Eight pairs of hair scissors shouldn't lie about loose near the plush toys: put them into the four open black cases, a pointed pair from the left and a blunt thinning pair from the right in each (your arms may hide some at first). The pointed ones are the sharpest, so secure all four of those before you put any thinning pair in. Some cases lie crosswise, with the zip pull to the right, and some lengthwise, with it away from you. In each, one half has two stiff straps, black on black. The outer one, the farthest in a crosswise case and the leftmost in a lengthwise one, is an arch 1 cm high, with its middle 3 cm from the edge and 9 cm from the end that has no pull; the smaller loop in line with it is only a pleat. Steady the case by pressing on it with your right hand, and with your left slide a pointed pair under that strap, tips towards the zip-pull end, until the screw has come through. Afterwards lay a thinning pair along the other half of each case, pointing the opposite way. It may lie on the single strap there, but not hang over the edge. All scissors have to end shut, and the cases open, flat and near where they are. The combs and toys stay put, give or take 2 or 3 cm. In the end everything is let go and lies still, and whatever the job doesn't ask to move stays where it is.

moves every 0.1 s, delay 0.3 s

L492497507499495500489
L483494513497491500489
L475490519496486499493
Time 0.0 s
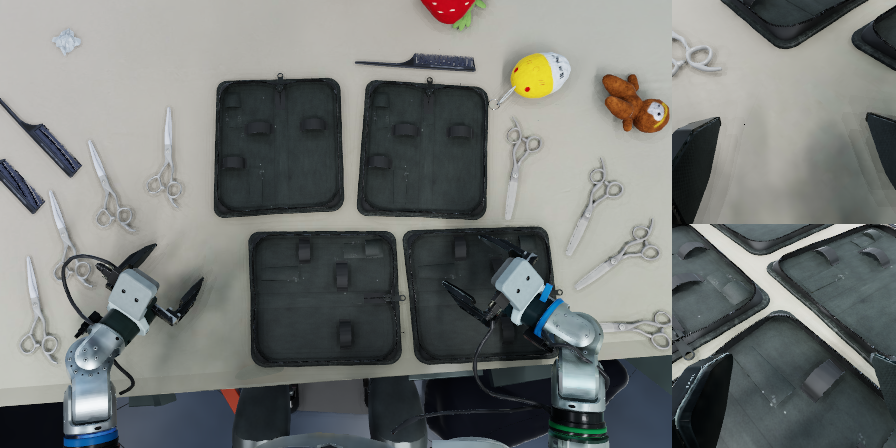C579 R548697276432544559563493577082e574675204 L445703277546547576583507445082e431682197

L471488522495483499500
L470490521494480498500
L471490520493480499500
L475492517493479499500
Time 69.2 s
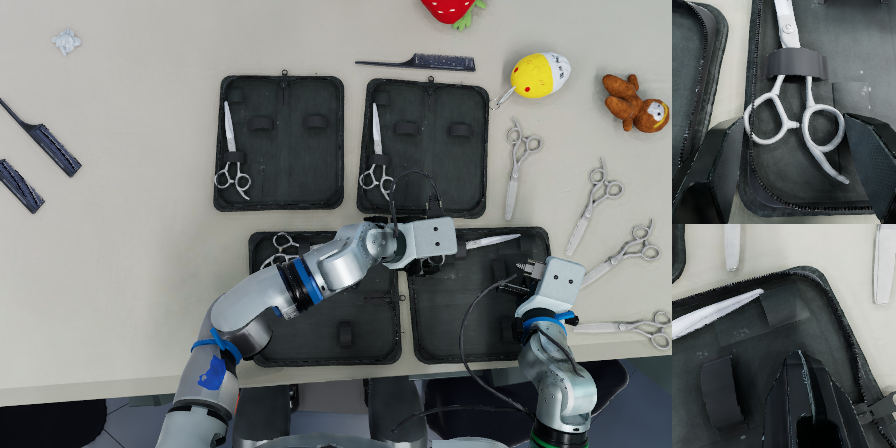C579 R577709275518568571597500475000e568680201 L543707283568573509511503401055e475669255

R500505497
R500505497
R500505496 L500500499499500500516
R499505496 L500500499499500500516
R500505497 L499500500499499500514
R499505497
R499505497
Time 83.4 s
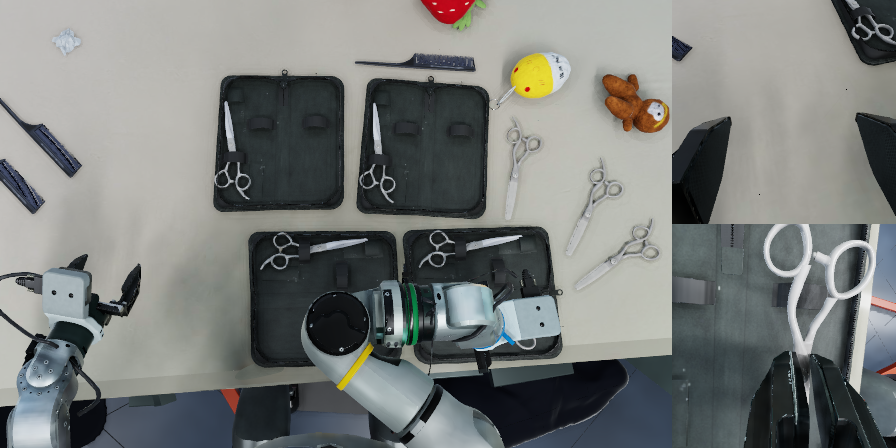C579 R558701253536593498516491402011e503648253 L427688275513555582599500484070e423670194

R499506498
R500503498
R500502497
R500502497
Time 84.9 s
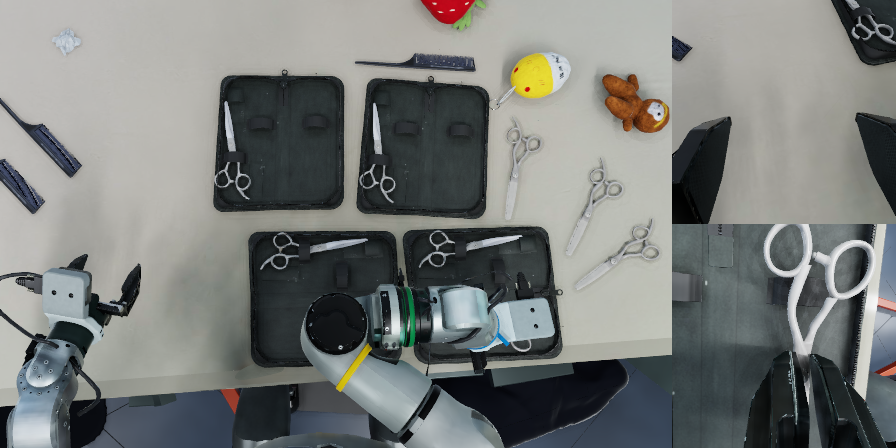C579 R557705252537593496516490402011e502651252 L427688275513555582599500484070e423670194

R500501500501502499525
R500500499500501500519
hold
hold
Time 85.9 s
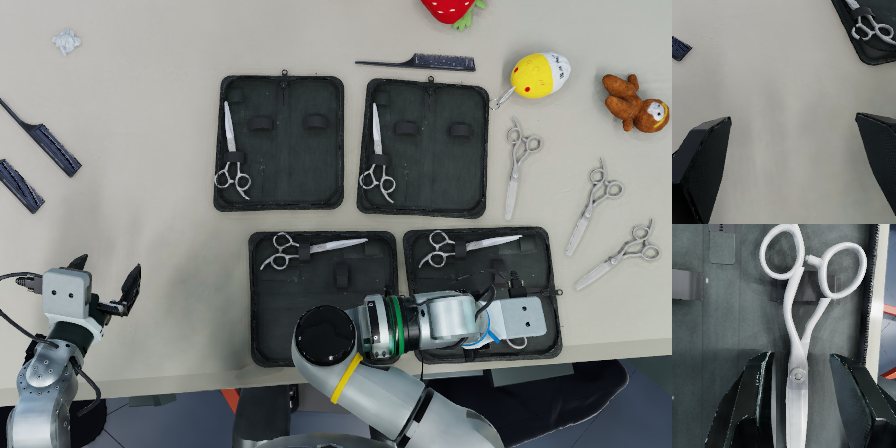C579 R557706253540591496513489401034e500653249 L427688275513555582599500484070e423670194

R525480509500498493500
R532487515501497491500
R536493517501496490500
R537495519501496489500
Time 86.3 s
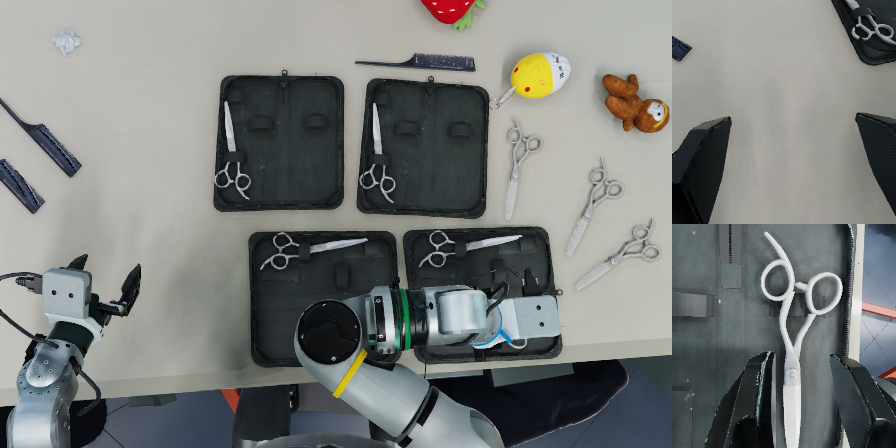C579 R559699253542591495511490401034e501648251 L427688275513555582599500484070e423670194

R537496520501494489500
R537496522502494490500
R537496523504492490500
R536496523504491490500
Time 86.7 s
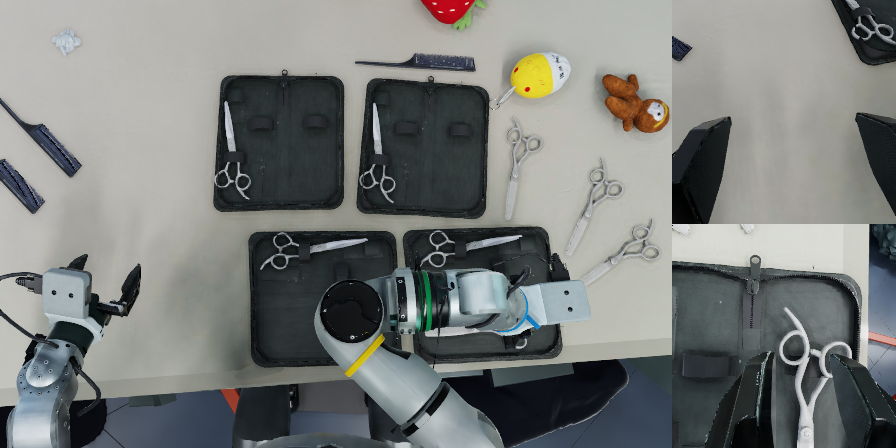C579 R571696258552585496513488402034e507649256 L427688275513555582599500484070e423670194

R536496523503488491500
R537496523503486492500
R537497523503482492500
R536498522502480493500e527521503
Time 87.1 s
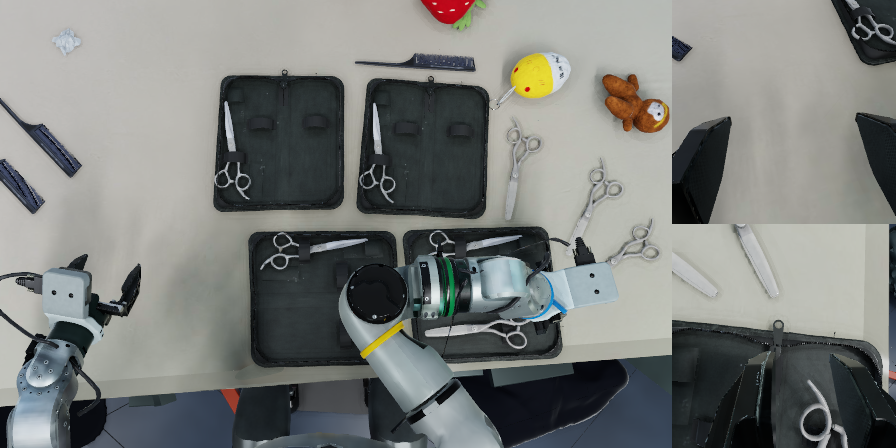C579 R583697264560580503519489402034e514652260 L427688275513555582599500484070e423670194

R535498522502479493500e529523501
R533498523502480494500
R522496519503485495500
R519498516502489496500
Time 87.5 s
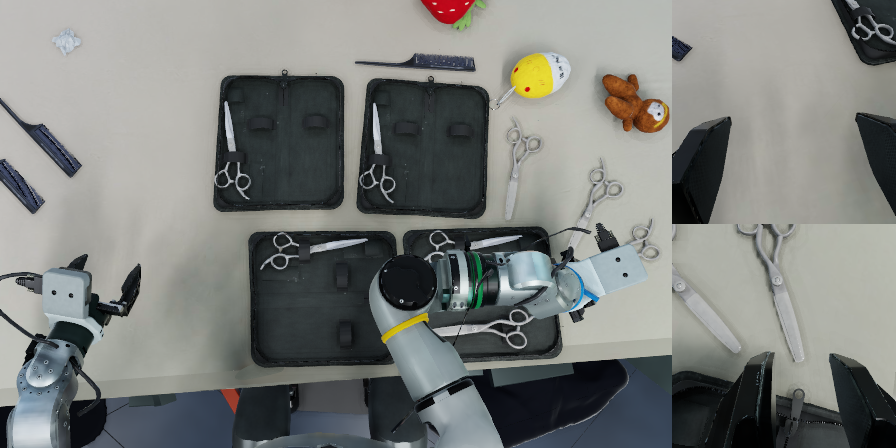C579 R596698271564575517536490407034e523658263 L427688275513555582599500484070e423670194

R517499514502491496500
R519499513502492496500e517513495
R515499513502493497500e514513495
R509497511502496498500
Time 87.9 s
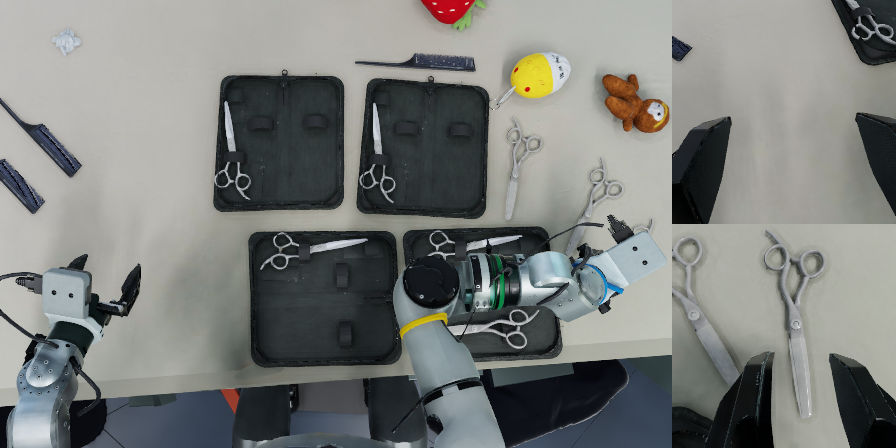C579 R603700275563572528550489414034e531663263 L427688275513555582599500484070e423670194

R508496510503497498500
R508497507502498498500
R510498506502498498500
R509498507501498498500
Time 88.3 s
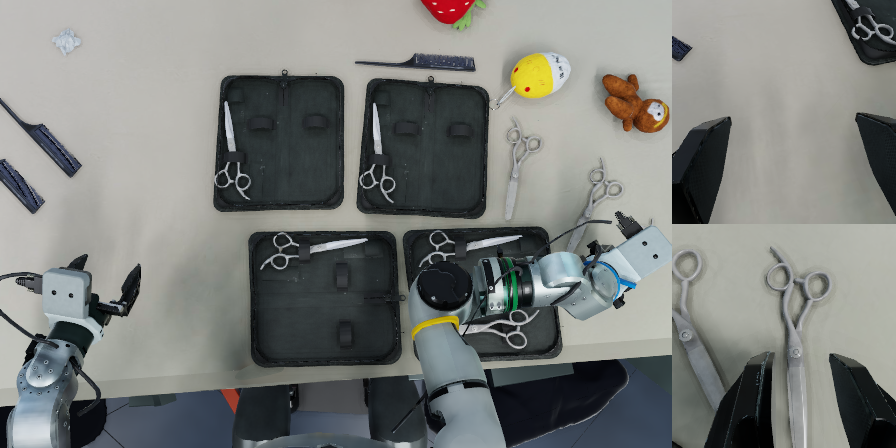C579 R607701278563571532555489417034e536667262 L427688275513555582599500484070e423670194

R509499506501498498500
R508499505e507506496
R506498503e505505497
R504495503
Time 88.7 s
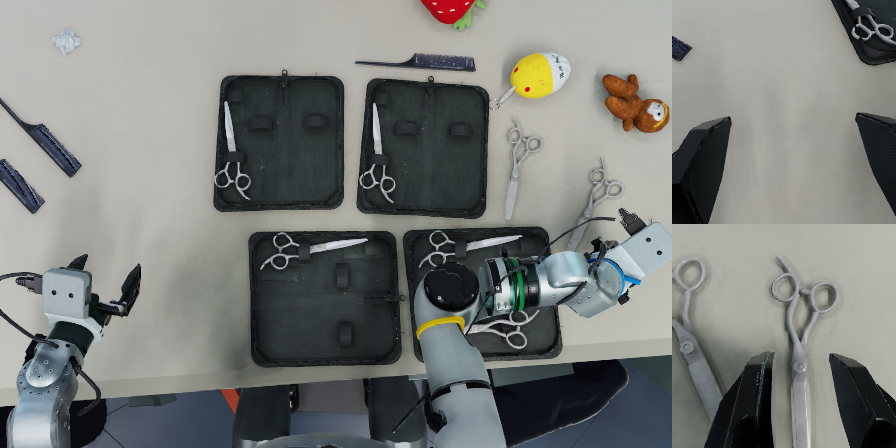C579 R610702280562570534557489419034e538667261 L427688275513555582599500484070e423670194

R503493503
R503494502
R503494502
R503494502
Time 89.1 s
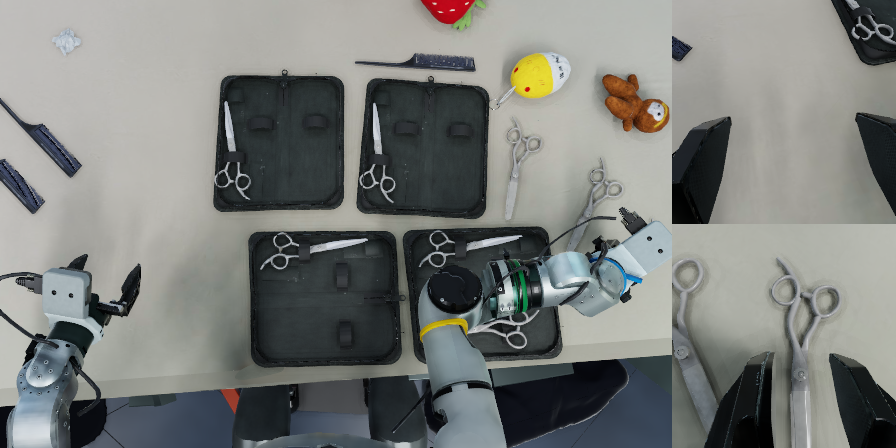C579 R611703280562570535558489419034e539669260 L427688275513555582599500484070e423670194

R502495502
R500497502
R500498502
hold
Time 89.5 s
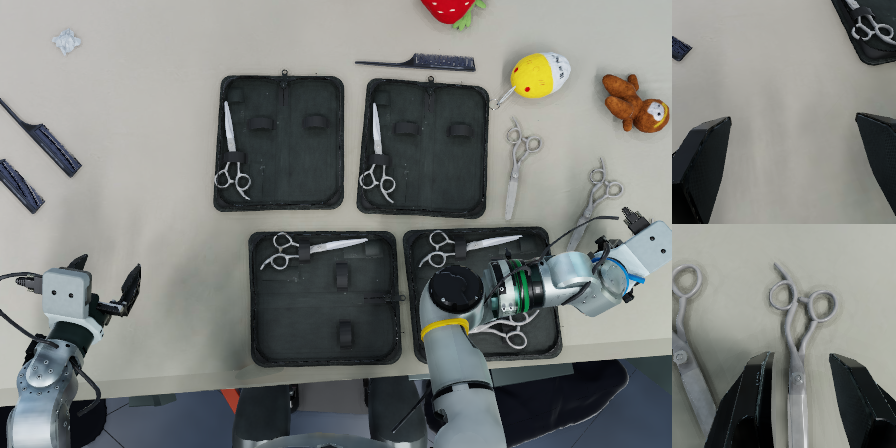C579 R611702280563569535557489419034e539669260 L427688275513555582599500484070e423670194

hold
hold
hold
R501508500
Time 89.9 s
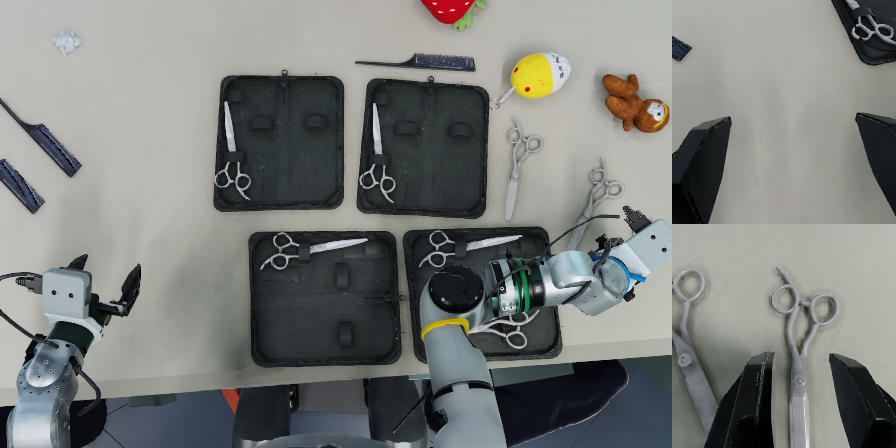C579 R611702281563569535558489419034e539669260 L427688275513555582599500484070e423670194

R502514499
R502515498500501499500
R501515497
R500514498
R499514498
R499511498
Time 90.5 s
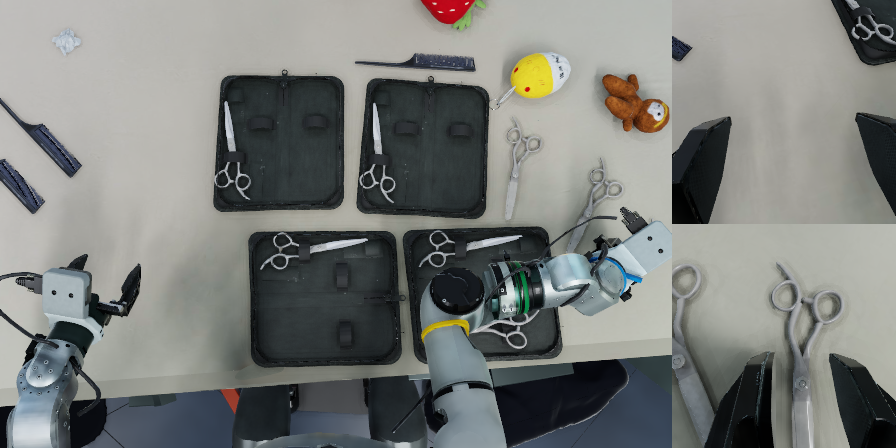C579 R612704281563569536557490419034e540670260 L427688275513555582599500484070e423670194

R498510498
R498511498
R497512497
R497512497
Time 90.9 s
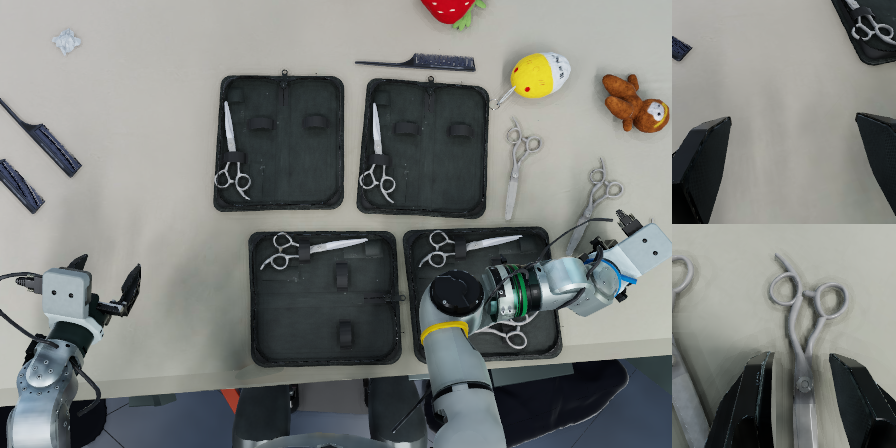C579 R612707281564568536557490418034e540671259 L427688275513555582599500484070e423670194

R497509497
R499506497
R499505497499501501466
R498505497498501501466
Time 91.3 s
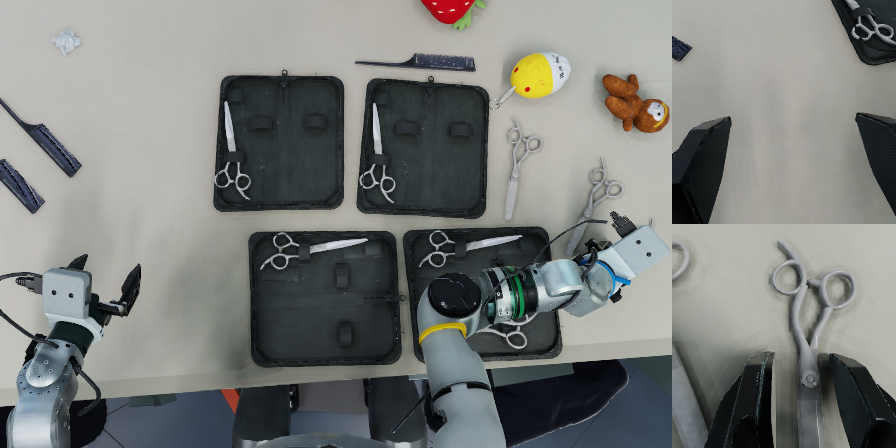C579 R612710281564568536557490418034e539672258 L427688275513555582599500484070e423670194

R498506497499500502479
R497506498499500502490
R497506498499500502490
R497506498499500502490
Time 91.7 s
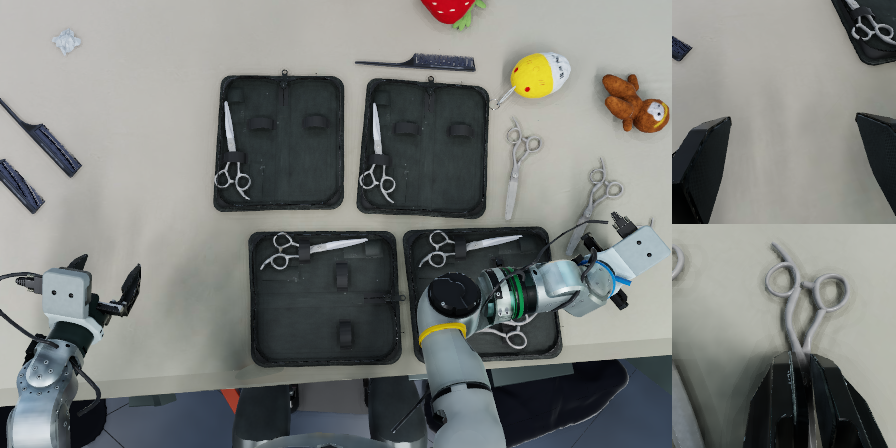C579 R612710280565567535556488418011e539672258 L427688275513555582599500484070e423670194

R497505498
R497505498
R497505498
R497505498
R497505498
R497505498
R497505498
R497505498
R497495498
R497484499
R494473504499498501490
R495463509500496497490
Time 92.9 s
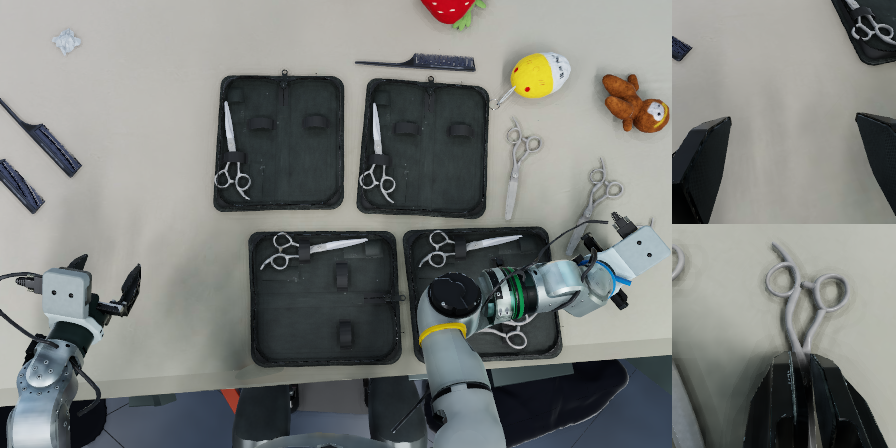C579 R612710281565567535556489418011e539672258 L427688275513555582599500484070e423670194

R490467518500493496490
R483477525501491497490
R480483530501489497490
R480484531502489497490
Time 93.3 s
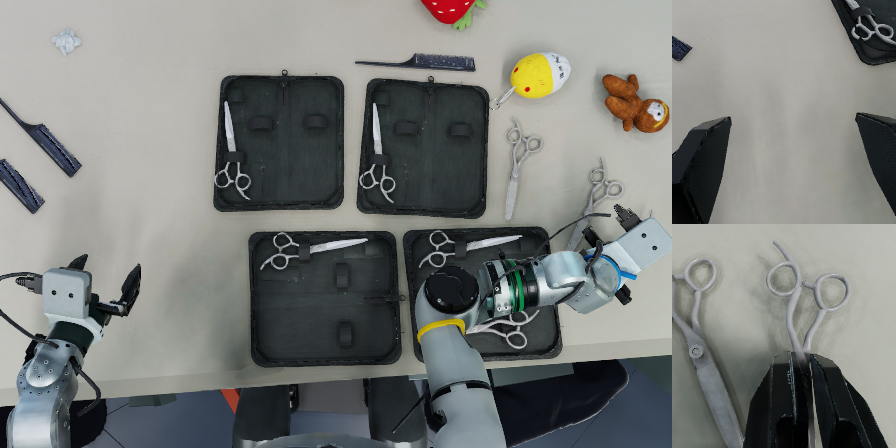C579 R609703283561569538560491420011e537669260 L427688275513555582599500484070e423670194

R479485532502488496490e488501499
R477487533502487496490e488502498
R474488533503486496490
R473489532504486497490
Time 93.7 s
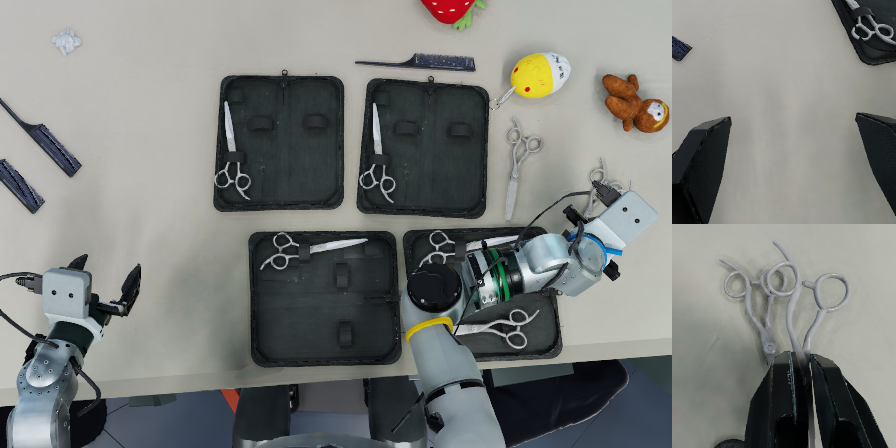C579 R601699292556569546569491428011e533667261 L427688275513555582599500484070e423670194

R471489530504485497490
R471488530505484497490
R468489528505483497490
R468490526505483496490
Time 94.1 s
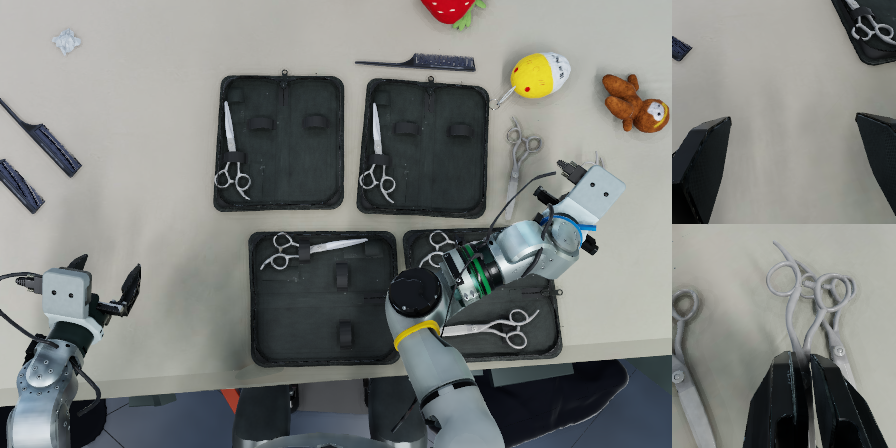C579 R590698301549568555579491440011e528668260 L427688275513555582599500484070e423670194

R467491524505482496490
R467493522505482496490
R467494520505482496490e491510491
R465494520506482496490e491510490
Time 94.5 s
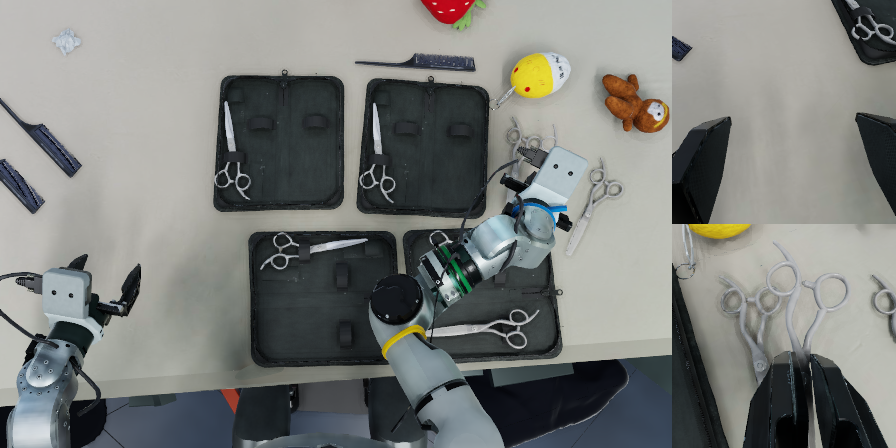C579 R578698309537565566590493457011e523669258 L427688275513555582599500484070e423670194

R465492521506482497490
R465491522506483497490
R477492515505488497490
R480499513504489498490
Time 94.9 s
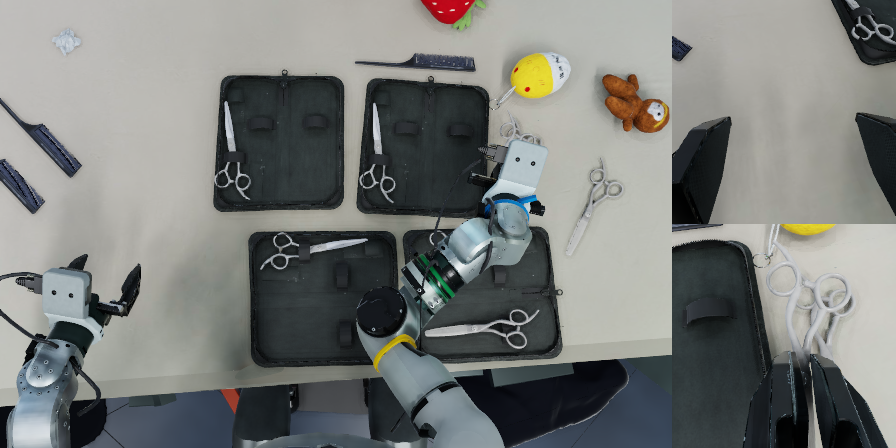C579 R567700313525564573596493474011e520672255 L427688275513555582599500484070e423670194

R484501511504491498490
R483502511503491498490
R485500510503493498490
R491497508503495498490
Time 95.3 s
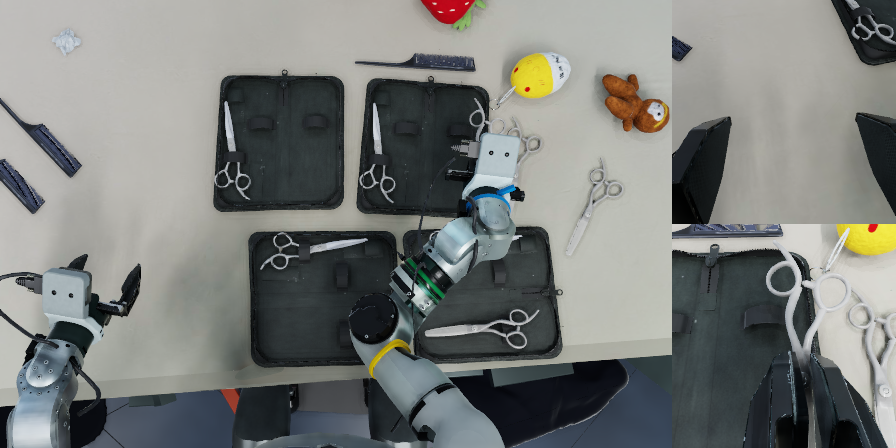C579 R557700318512560579599493490011e518673253 L427688275513555582599500484070e423670194

R496499505503498498490
R499501504503499498490
R500503503502499498490
R499503503
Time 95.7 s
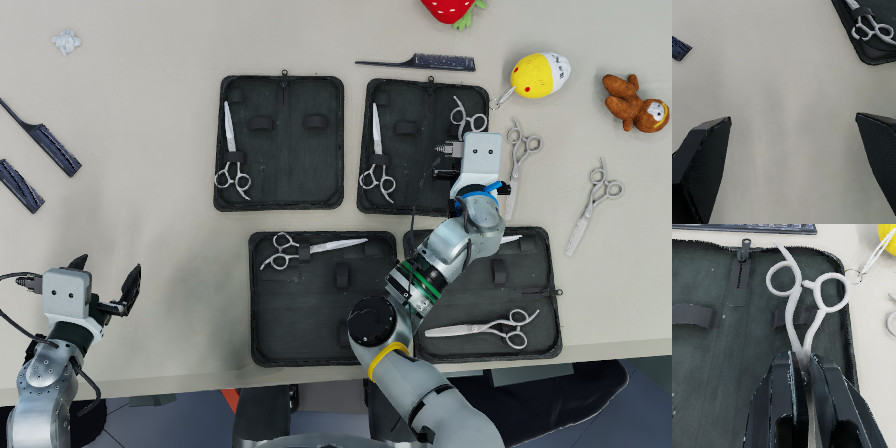C579 R552702320506560580600493498011e517674252 L427688275513555582599500484070e423670194

R501503503
R501502503
R501500503
R502496503503501499490
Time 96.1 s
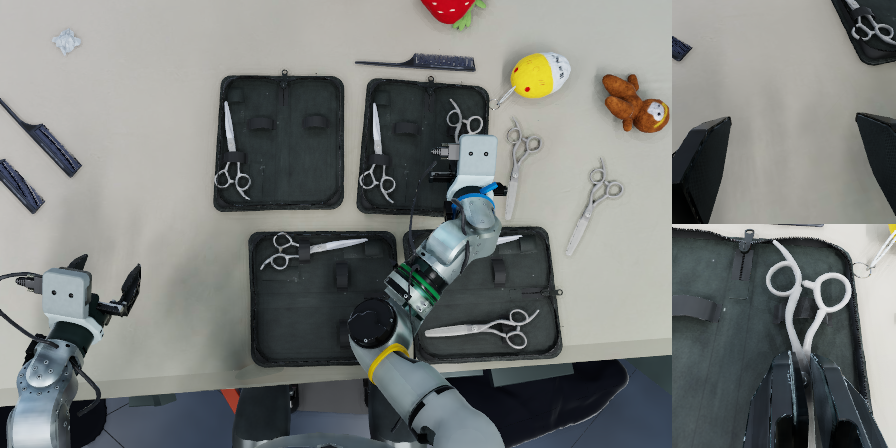C579 R551705320505560580600493499011e517675251 L427688275513555582599500484070e423670194

R502495503
R502495503
R502494503
R502494502
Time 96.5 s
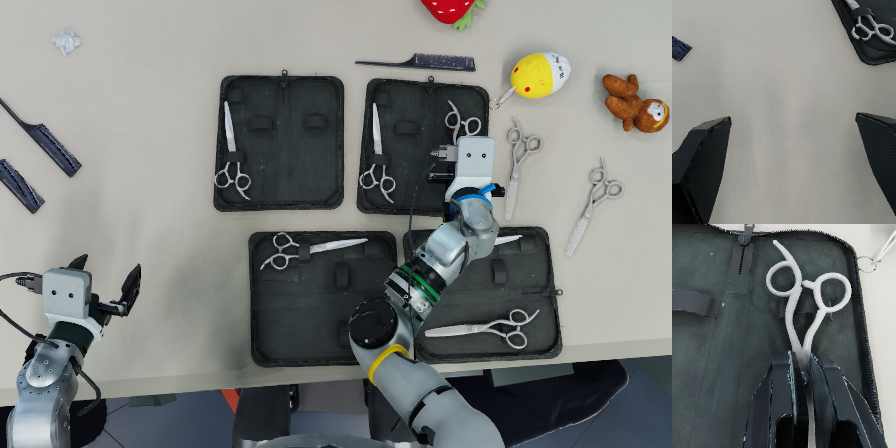C579 R551706320505559580600493499011e518676251 L427688275513555582599500484070e423670194

R502495502
R501495502
R500497502
R501497501
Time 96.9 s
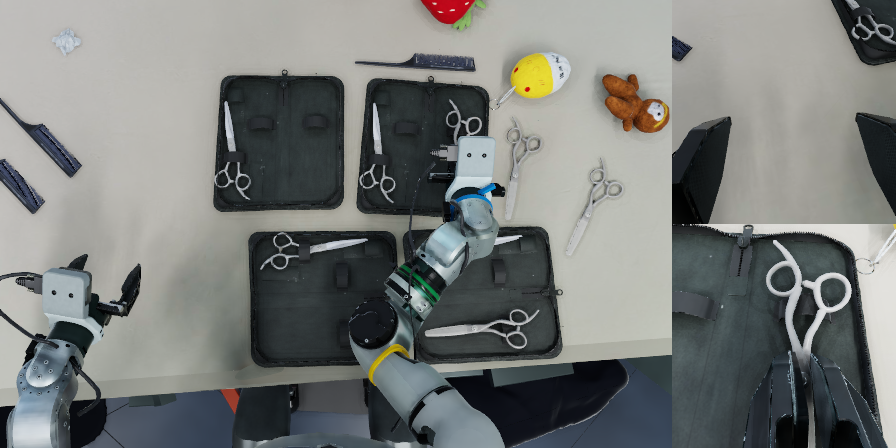C579 R551706320506559581600493498011e518676251 L427688275513555582599500484070e423670194

R500498501
hold
hold
hold
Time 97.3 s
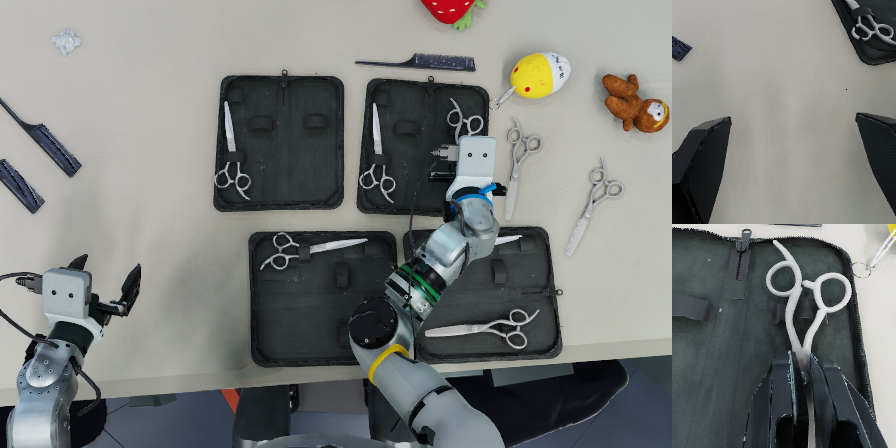C579 R552706320506558581600492498011e518676251 L427688275513555582599500484070e423670194

R500502500
R500504500
R500504500500500500524
R500506499499500500524
R500506498498500500519
R500506497
R501506497
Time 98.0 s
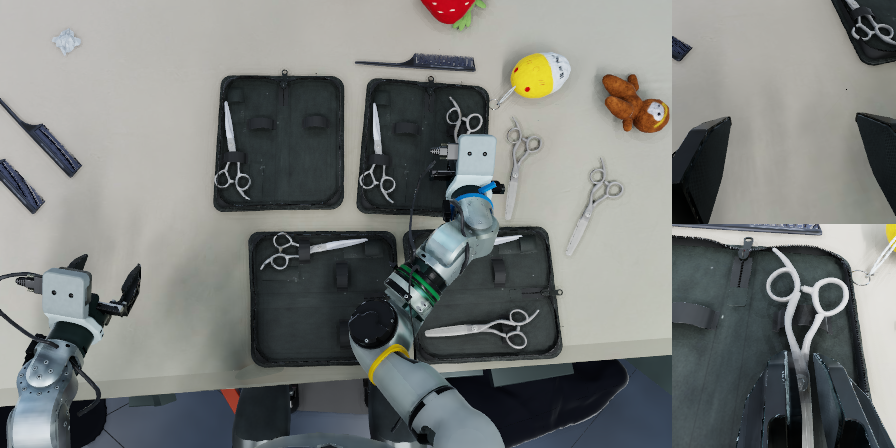C579 R551705321506556582600492498023e518676251 L427688275513555582599500484070e423670194

R501506497
R501506497
R501495498
R501484498
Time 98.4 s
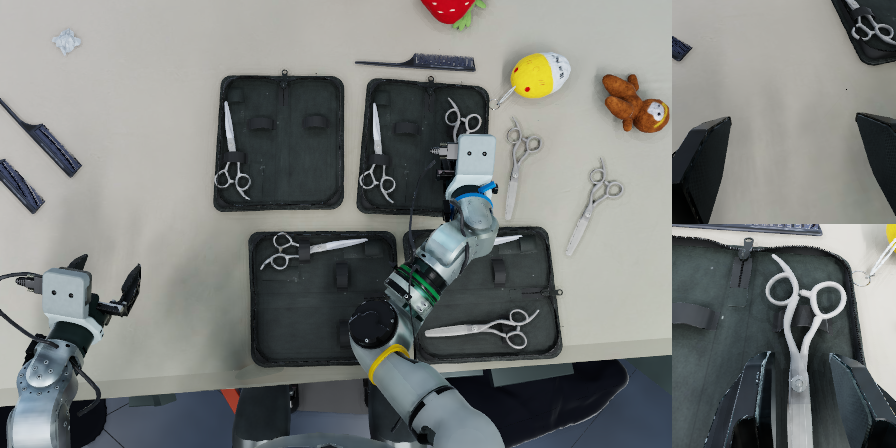C579 R551705321506556582600492498034e518676251 L427688275513555582599500484070e423670194

R509474496499503500500
R515469494500504499500
R525480488498507500500
R531489485498509500500
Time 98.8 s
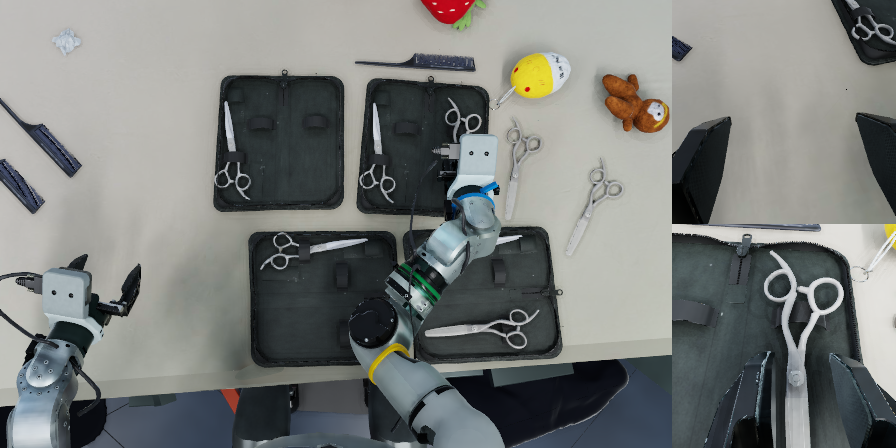C579 R552703320506558581600492498034e518675252 L427688275513555582599500484070e423670194

R534496484497510500500
R533498484497510501500
R535500483497511501500
R534501483497511501500
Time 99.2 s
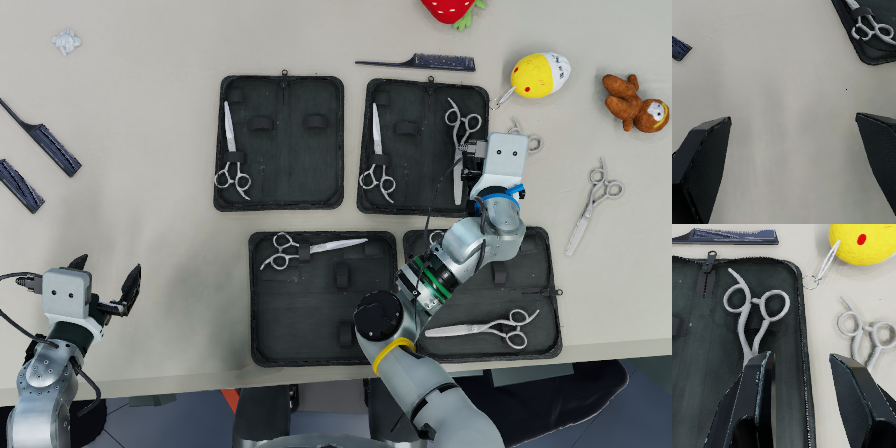C579 R561697317513560579599492490034e520673254 L427688275513555582599500484070e423670194

R534501483497510500500
R534502483497510501500
R533504483496510501500
R533505482496510501500e522504500
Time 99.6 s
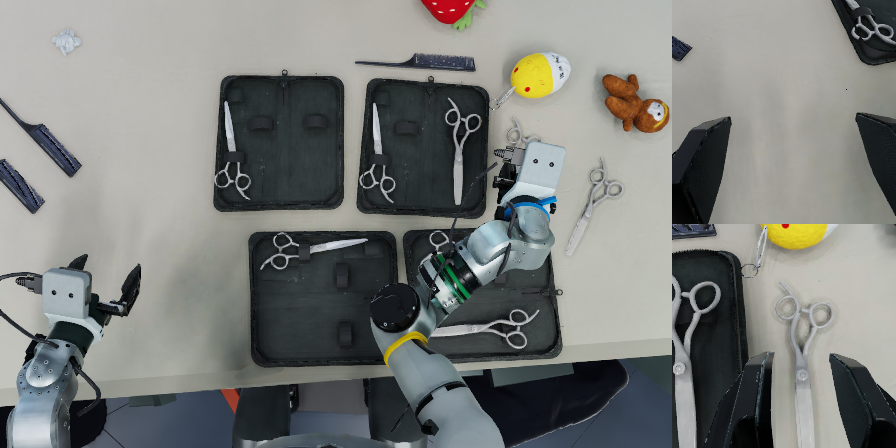C579 R573697312523562575597491477034e525673256 L427688275513555582599500484070e423670194

R533506482496509501500e523504499
R531504485497508501500
R518501493499505501500
R516504492499505501500
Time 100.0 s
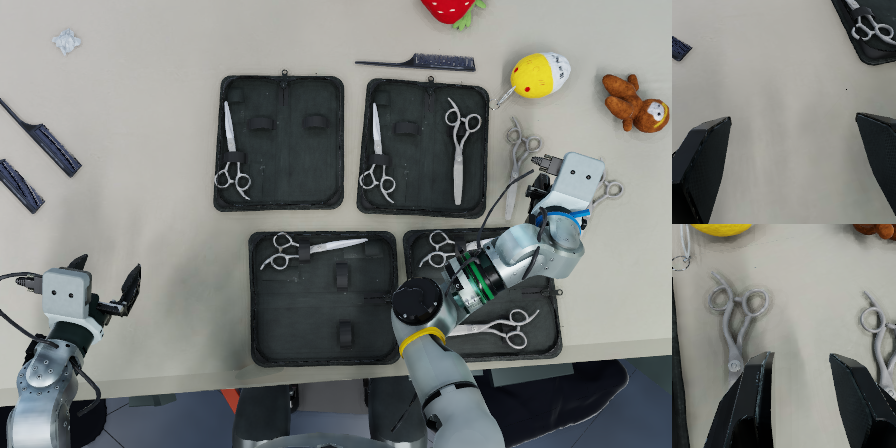C579 R584697307531565570594491467034e531673257 L427688275513555582599500484070e423670194

R516505492499505501500
R518505491499505501500
R515505493499504501500
R509504495
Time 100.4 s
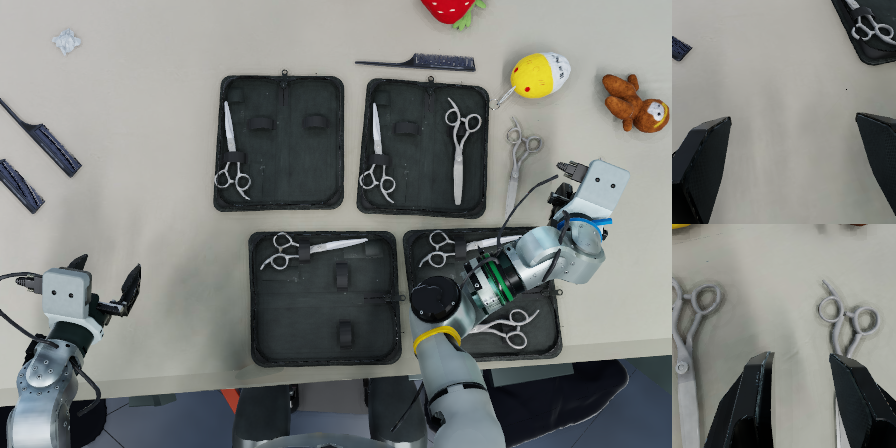C579 R594698303536567564591490460034e537673258 L427688275513555582599500484070e423670194

R508503496
R507504496
R509504496500502500500
R508504496
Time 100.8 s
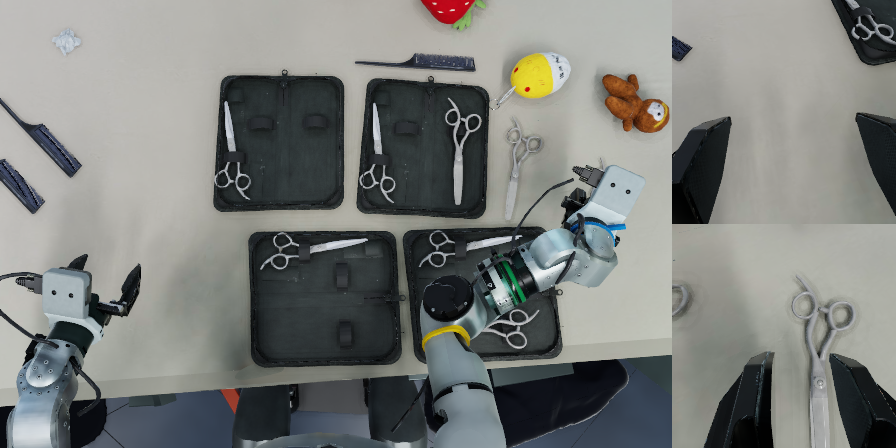C579 R598700301538568562589490456034e540673258 L427688275513555582599500484070e423670194

R509504496
R508503496500502500500
R506502497
R503501498
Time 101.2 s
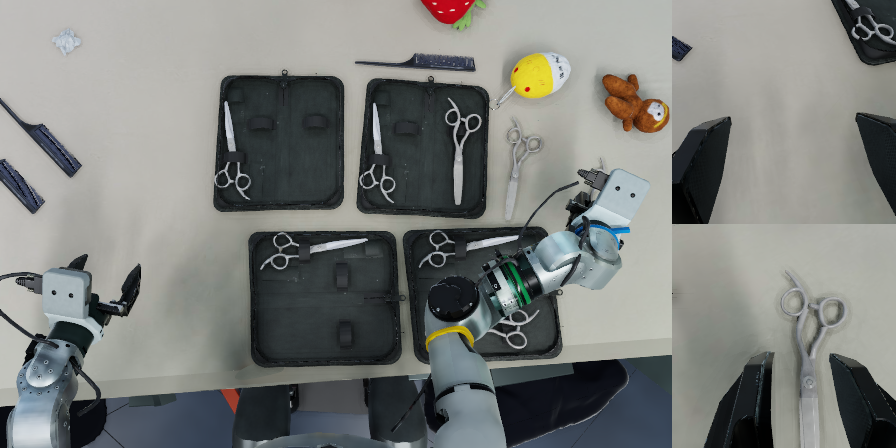C579 R600701300539569561589490455034e542673257 L427688275513555582599500484070e423670194

R502500499
R502499499
R502499499
hold
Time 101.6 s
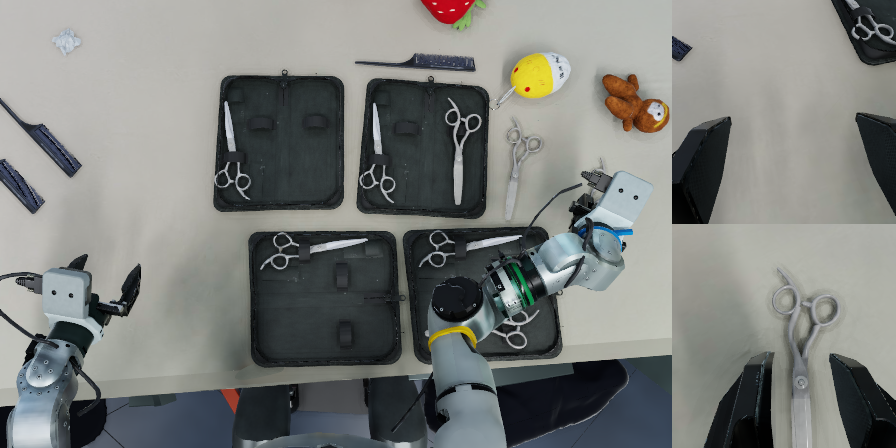C579 R602702300539569561588490454034e543673257 L427688275513555582599500484070e423670194

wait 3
R501507500
R501513500
R501513500
R499512501
R498512501
R499512501
R498510501
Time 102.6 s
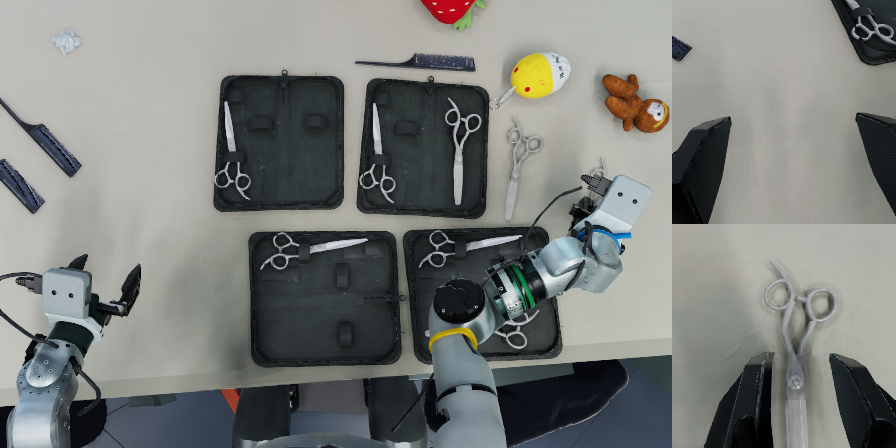C579 R603704299541569561588490453034e543674257 L427688275513555582599500484070e423670194

R497509501
R498509499
R496510499
R496509499
